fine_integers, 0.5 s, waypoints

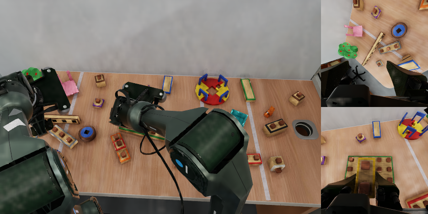R 307 42 56, 48 -9 -87, -21 -98 -2, 31. L 268 327 144, 40 25 -88, -74 -47 -47, 99. Camera -112 -31 712, 58 3 -81, 6 -100 0
30661,4233,5578,29858,-3280,7887,3108,26821,32711,14365,-23575,12978,-3302,9916

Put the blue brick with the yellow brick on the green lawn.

30605,4216,4723,29843,-3250,7803,0,26809,32710,14360,-23593,12960,-3313,9980
